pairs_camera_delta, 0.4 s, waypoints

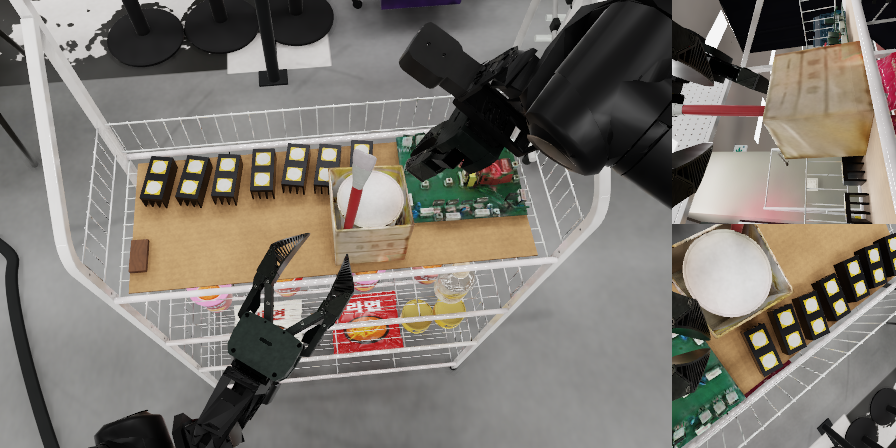R 111 -90 746, -35 13 93, 50 -81 30, 9. L -13 29 671, 49 -84 24, -87 -47 15, 52. Camera 775, 0 -42 -91

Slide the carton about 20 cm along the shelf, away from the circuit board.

R: position x=+15 y=+18 z=-6 rotation rx=+14.7 ry=-12.7 rz=-21.4 grip=+30 | L: position x=-31 y=+58 z=-39 rotation rx=-0.6 ry=+0.4 rz=-0.4 grip=+11
